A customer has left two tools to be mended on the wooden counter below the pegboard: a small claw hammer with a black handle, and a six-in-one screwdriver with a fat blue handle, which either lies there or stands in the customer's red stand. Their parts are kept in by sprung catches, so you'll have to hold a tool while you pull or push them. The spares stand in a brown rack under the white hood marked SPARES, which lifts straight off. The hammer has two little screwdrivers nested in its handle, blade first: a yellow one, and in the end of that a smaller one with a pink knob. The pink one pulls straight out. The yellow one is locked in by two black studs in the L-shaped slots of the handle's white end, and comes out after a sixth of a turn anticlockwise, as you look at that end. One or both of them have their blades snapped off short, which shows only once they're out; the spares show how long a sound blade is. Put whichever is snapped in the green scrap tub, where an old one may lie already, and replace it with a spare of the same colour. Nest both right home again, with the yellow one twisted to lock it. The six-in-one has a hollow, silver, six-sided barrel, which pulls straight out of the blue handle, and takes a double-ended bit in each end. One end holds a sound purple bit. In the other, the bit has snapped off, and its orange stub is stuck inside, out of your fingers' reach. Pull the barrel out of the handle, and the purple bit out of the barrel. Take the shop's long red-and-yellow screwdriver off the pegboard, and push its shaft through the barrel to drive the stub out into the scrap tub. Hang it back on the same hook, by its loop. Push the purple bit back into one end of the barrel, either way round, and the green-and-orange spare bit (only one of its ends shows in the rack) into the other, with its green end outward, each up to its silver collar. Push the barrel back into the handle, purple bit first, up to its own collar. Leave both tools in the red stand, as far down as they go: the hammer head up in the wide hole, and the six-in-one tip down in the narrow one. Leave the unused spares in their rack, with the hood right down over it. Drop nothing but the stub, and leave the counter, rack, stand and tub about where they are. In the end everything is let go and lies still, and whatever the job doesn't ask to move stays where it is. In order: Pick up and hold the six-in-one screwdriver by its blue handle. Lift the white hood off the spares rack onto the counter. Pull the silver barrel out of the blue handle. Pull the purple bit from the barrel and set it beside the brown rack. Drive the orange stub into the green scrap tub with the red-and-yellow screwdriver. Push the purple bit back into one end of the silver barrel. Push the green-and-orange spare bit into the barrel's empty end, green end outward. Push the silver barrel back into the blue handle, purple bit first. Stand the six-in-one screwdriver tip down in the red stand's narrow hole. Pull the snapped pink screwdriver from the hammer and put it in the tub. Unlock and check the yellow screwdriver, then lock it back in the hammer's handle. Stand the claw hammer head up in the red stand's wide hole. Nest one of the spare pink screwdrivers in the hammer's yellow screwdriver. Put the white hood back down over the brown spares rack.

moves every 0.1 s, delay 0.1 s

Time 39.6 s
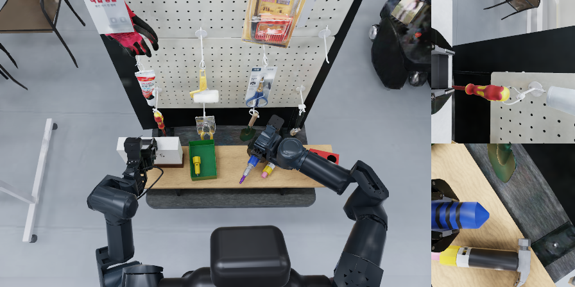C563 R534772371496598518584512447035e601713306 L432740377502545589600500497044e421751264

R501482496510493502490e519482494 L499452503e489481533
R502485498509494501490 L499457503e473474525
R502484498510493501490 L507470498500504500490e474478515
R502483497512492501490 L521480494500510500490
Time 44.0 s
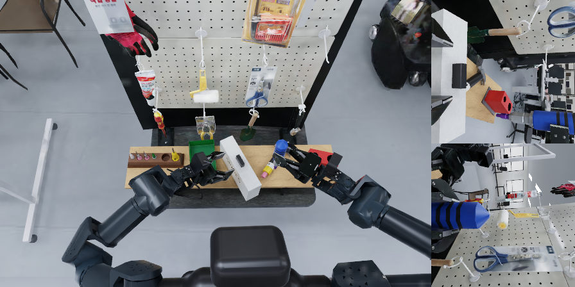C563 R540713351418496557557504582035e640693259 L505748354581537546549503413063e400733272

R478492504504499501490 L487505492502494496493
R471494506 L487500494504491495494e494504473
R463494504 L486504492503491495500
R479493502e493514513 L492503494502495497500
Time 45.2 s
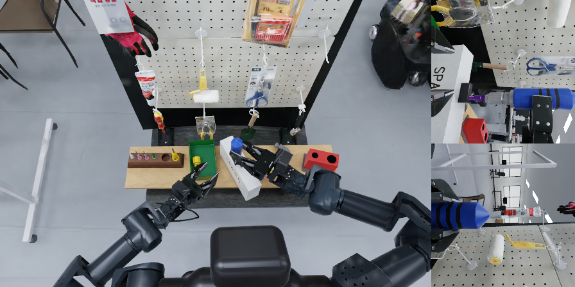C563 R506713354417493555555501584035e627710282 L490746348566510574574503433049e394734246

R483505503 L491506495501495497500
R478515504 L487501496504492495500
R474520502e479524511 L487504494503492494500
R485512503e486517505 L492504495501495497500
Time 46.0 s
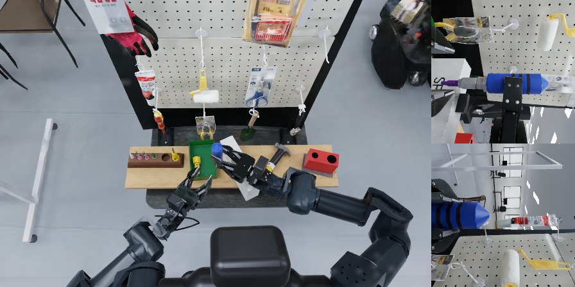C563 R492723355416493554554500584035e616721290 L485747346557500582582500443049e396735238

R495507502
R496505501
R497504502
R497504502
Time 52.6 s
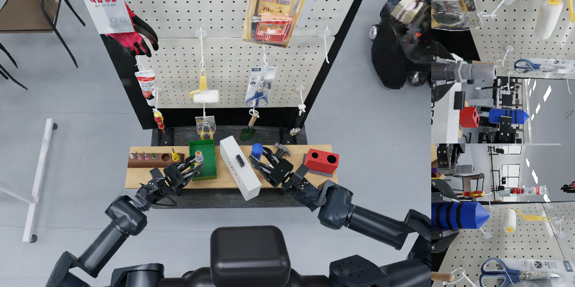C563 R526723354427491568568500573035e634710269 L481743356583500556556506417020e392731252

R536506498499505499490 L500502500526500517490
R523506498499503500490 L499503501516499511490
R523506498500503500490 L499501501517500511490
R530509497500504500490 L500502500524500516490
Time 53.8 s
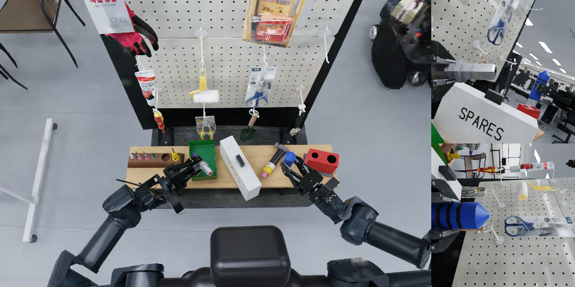C563 R554738353437490577578500563035e638706259 L481744355583501556519594472020e393732254

R500541499e490528501 L500499500527500517490
R501527499e493520498 L500499500517500511490
R503526500 L500499500517500511490
R501531501 L499501500524500516490
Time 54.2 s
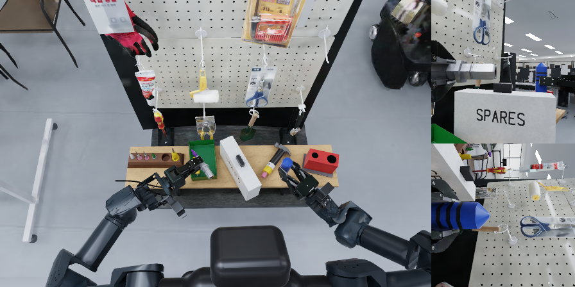C563 R554749353437491577577500563035e635713260 L481744355583500556500600500020e393731254

R500540499 L499499499526500517490
R501528499 L500500499517500511490
R501525499 L501501498515500510490
R501524500 L500501499517500512490
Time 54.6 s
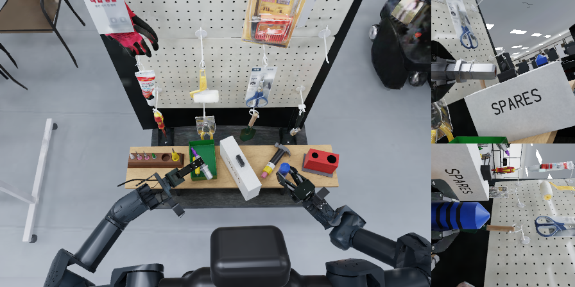C563 R554762353437491577578500563035e630722261 L481744356583500556476591535020e392730254

R500526499 L500501498515500510490
R501521499 L500501499513500508490
R500517499 L501502499510500507490
R500514499 L501502499508500505490
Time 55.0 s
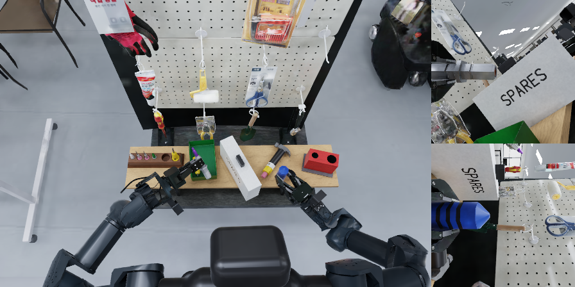C563 R554770354437491577578500563035e627728262 L481743356583500556464576553020e392729253

R500511498 L501502498506500504490
R500510498 L500502498520500514490
R500509499 L500502498535500524490
R499507499 L502502497524501516490
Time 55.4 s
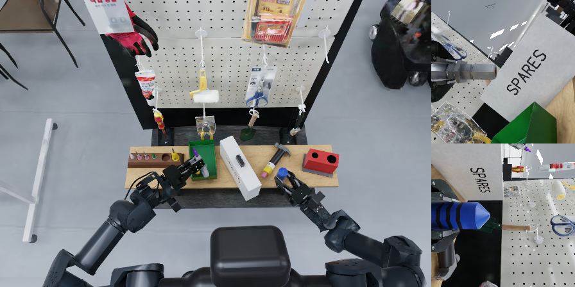C563 R554774353437491577578500563035e625730262 L480743356582500557451552570020e391729253

R500507499 L502503497523501515490
R500508498 L500502499535500523490
R500507498 L501503499524500516490
R500504499500500500523 L501503499506500504490
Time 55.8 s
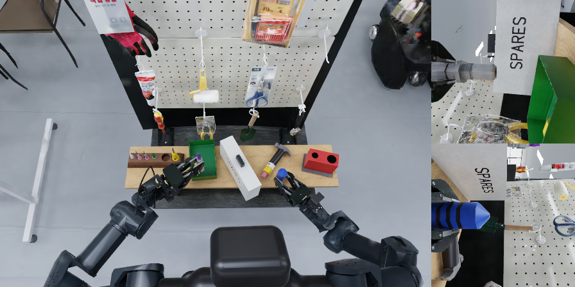C563 R554776353437491577578500563035e623732262 L481743355583500556444503583020e392730252

R500502499500500500523
R499502499500500500519
R499502499500500500505
R500502499
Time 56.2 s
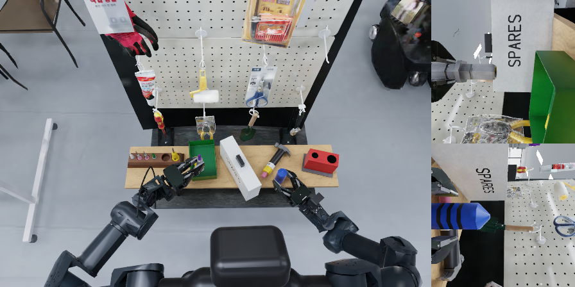C563 R554776353437490577578500563055e623732263 L481744355583500556444500583020e392730252

R501502499
R501502499
hold
hold
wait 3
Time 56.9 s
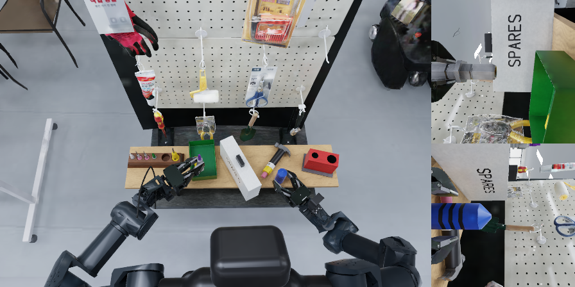C563 R554776353437490577578500563055e624731262 L481744355583500556444500583020e392730252

hold
R511487486
R522474471499499499500
R519461475497497497500
R507452485496495497500
R502443492497495497500
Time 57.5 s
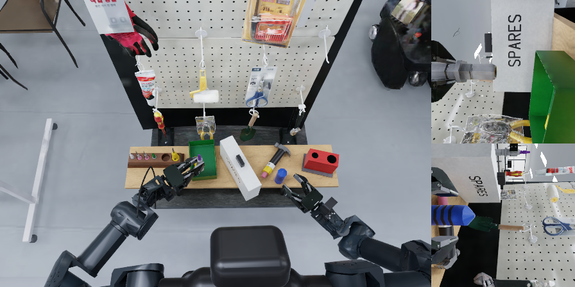C563 R562765345435495576576499565055e633717257 L481744355583500556444500583020e392730252

R500442494497494496500
R498441495497493496500
R498442495498494496500
R479455498497493495500
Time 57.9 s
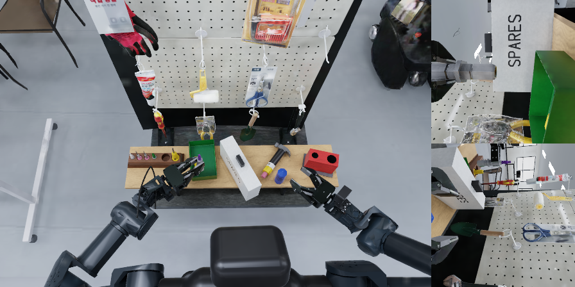C563 R563743342429504571571498571055e641695252 L481744355583500556444500583020e392730252

R461467502496492494500
R457482503497493496500
R462495504499495497500
R464503504498496497500
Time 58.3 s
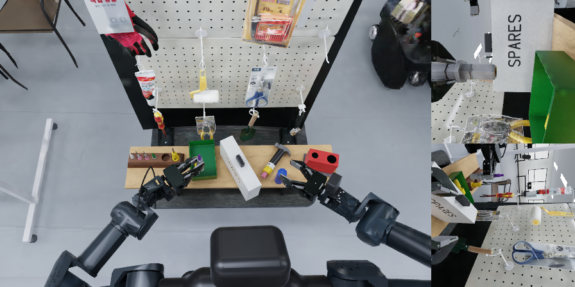C563 R549734343424513563564498577055e642689252 L481744355583500556444500583020e392730252

R479500503499497498500
R478500503499497499500
R470505505498497497500
R464503505498496498500
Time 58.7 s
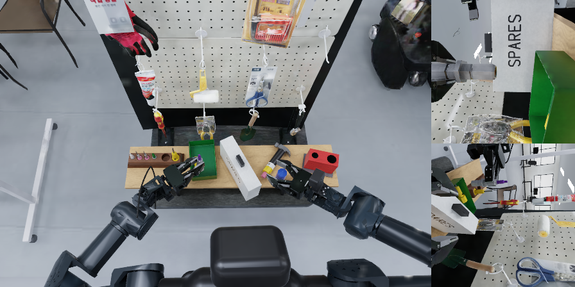C563 R538736344422518559560498580055e640696257 L481744355583500556444500583020e392730252

R479499503
R479501503500498498500e493521510
R470505505499497497500e488529516
R464504504498496498500
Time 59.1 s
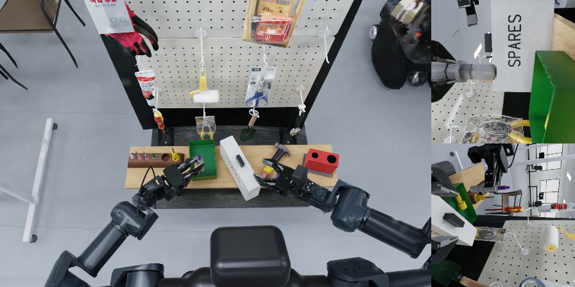C563 R527738346420522555556498583055e637705263 L481744355583500556444500583020e392730252

R480502504
R480501505499498498500
R472506505498497497500
R465505505498496498500
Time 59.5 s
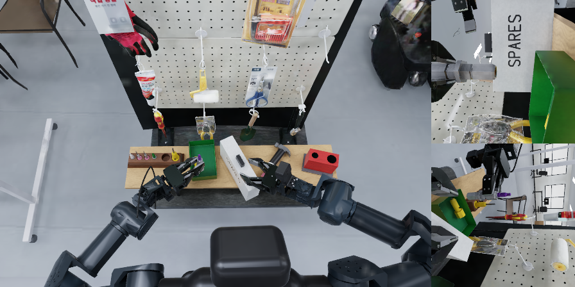C563 R516740347418526551553498585055e631714270 L481744355583500556444500583020e392730252

R480504504
R480504504499498498500
R472509505498497496500
R467507504498497497500
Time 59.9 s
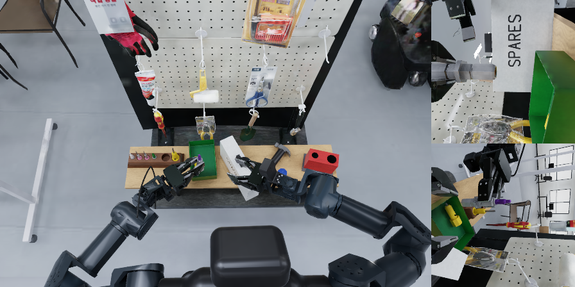C563 R505743349417530547549499587055e624721278 L481744355583500556444500583020e392730252

R480504504e482512513
R486507502499498498489e487510508
R487511501498498498489
R488511501498498498492
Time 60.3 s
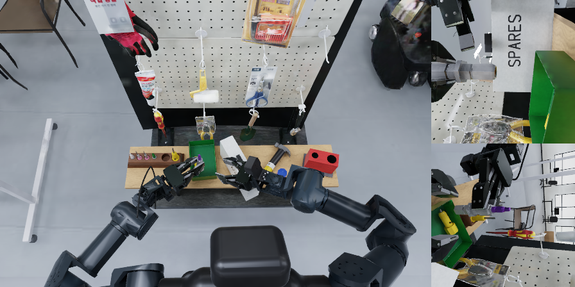C563 R496745350417534544546499589050e617726285 L481744355583500556444500583020e392730252

R490509501
R492507501
R494507500499499499500
R495506500
